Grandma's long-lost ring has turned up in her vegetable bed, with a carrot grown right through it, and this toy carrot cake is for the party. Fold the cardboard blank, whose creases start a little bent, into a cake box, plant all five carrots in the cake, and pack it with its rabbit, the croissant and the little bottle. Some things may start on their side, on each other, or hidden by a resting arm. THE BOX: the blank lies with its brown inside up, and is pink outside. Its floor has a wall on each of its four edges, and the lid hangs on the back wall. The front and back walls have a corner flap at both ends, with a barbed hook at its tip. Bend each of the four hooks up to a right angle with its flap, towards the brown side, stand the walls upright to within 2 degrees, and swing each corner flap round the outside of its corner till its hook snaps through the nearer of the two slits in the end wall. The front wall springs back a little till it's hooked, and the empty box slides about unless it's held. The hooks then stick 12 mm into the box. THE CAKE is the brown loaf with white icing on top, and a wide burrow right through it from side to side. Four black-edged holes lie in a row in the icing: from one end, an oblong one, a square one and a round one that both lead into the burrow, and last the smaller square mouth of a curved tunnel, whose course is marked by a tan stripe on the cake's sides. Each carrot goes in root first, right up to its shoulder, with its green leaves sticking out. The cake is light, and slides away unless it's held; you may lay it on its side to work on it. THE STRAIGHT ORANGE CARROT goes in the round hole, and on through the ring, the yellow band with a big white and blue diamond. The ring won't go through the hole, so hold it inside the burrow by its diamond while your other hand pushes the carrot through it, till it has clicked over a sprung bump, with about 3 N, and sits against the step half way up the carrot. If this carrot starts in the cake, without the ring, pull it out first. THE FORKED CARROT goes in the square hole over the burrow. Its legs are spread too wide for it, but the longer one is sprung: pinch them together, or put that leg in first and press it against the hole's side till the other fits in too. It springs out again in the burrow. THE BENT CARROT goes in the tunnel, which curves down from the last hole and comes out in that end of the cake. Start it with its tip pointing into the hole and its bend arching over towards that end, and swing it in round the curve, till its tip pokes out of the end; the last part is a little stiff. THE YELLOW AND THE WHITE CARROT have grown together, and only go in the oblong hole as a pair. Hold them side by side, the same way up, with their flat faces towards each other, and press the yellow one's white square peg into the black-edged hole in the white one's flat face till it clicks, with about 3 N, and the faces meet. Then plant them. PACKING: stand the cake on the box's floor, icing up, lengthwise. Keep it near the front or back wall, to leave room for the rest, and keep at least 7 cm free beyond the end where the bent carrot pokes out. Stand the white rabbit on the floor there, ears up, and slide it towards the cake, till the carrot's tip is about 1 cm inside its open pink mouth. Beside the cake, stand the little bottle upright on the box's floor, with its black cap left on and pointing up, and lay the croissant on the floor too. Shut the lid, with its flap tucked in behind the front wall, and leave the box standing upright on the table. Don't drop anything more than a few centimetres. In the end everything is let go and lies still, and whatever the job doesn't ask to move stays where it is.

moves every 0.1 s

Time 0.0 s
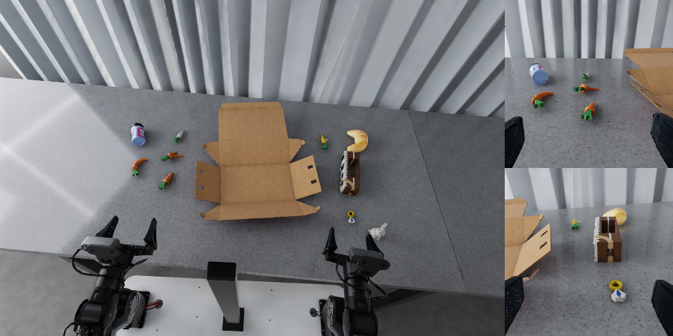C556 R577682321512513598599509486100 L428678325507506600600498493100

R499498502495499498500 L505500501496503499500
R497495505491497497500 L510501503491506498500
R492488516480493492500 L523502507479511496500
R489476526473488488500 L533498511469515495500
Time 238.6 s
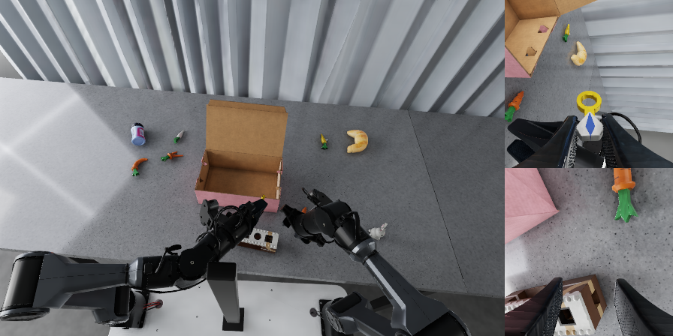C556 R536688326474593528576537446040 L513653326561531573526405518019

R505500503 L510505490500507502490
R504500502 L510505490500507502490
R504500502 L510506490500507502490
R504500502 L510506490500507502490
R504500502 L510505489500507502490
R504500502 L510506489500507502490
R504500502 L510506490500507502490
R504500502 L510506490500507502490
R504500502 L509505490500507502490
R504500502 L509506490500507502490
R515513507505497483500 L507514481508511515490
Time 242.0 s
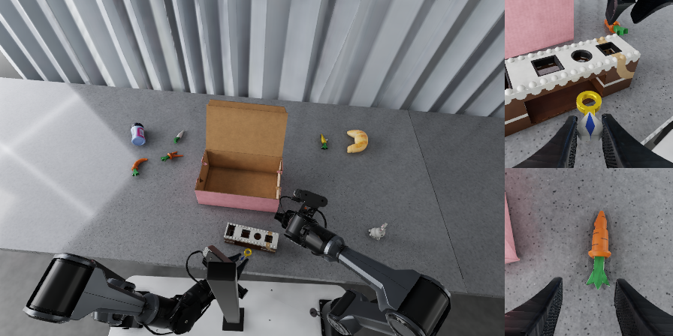C556 R544696335515587546593503464040 L502698306558543569578495438019

R507496503502500497500 L493510500501500504490
R508497503502500496500 L493510501501500505490
R507497503502499496500 L493510501501499505490
R507496503502500497500 L493510501501499505490
R507496503502500496500 L494509501501500504490
R507497503502499496500 L494509501501500504490
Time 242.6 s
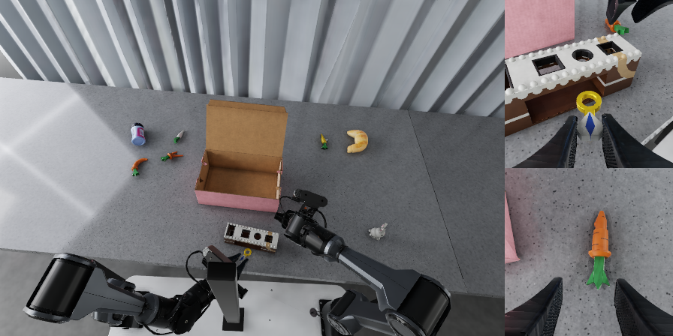C556 R544696335515587546593503464040 L501698306558543569578495438020

R507497503502500497500 L494509501501499504490
R507496503502500497500 L494509501501500504490
R507496503502499496500 L494509501501500504490
R507497503502499496500 L494509501501499504490
R507497503502500497500 L494509501501500504490
R507497503502500497500 L494509501501500504490
R507496503502499496500 L494509501501499504490
R507497503502500496500 L494509501501500504490
R507497503502500496500 L494509501501500504490
R507496503502500496500 L494509501501499504490
R507496503502499496500 L494509501501500504490
R508496503503500496500 L494509501501500504490
R510495504503500495500 L494510501501499504490
R511494504503500495500 L494510501501500504490
R511495504503500495500 L494509501501500504490
R510495503503500495500 L494509501501499504490
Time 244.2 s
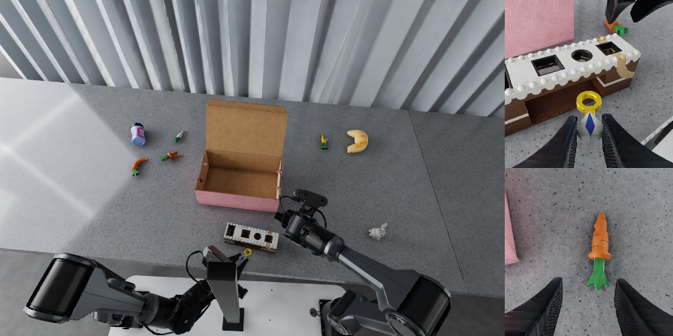C556 R544696335515587547593503464040 L501698306558543569578495438020

R510495503503500495500 L493510501501499504490
R510495502503500496500 L493509501501499504490
R509496502502500496500 L493509501501499504490
R509496502502500496500 L494509501501499504490
R509495502503500496500 L494510501501499504490
R509495502503500496500 L493510501501499504490
R509495502502500496500 L493509501501499504490
R509495503502500496500 L494509501501499504490
R509494503503500496500 L493509501501499504490
R508494503503500496500 L493509501501499504490
R508495502502500496500 L494509501501499504490
R509495503502500496500 L494509501501500504490
R509494503503500496500 L494509501501500504490
R508494503503500496500 L493510501501499504490
R508495502503500496500 L493509501501499504490
R509495503502500496500 L494509501501499504490
R509495503502500496500 L494509501501500504490
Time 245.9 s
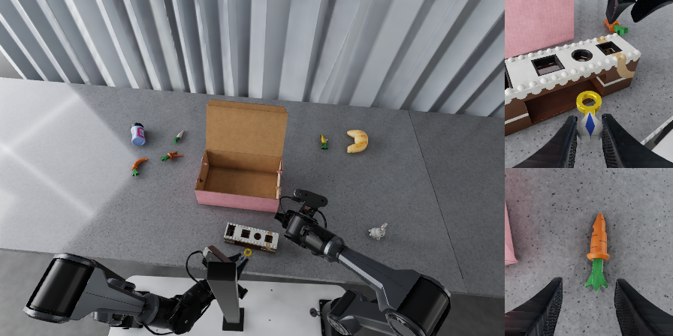C556 R545696335516587547593503464040 L501698306558543569578495438020

R509495503502500496500 L493509501501500504490
R508495502503500496500 L493510501501499504490
R508495502503500496500 L494510501501499504490
R509495503502500496500 L494509501501500504490
R509495503502501496500 L493509501501500504490
R509495503502500496500 L493509501501499504490
R509495503502500496500 L494510501501499504490
R508495503502500496500 L494509501501500504490
R509495502502500496500 L493509501501499504490
R509495503502500496500 L493509501501499504490
R508495503502500496500 L494509501501500504490
R508495503502500496500 L494509501501500504490
R509495503502500496500 L492512502502499505490
R508495503502500496500 L490514502502499507490
R508495503502500496500 L489516502502499507490
R509495503502500496500 L488517503502499508490
R509495503502500496500 L488516502502499507490
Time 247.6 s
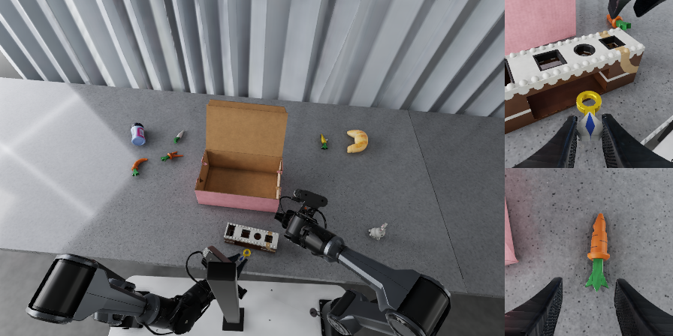C556 R545696335516587547593503464040 L501700306557544570578497438020

R508495503502500496500 L490513502502499506490
R509495503502500496500 L491511502502499505490
R508495503502500496500 L492509502502499504490
R508495503502500496500 L495505501501499503490
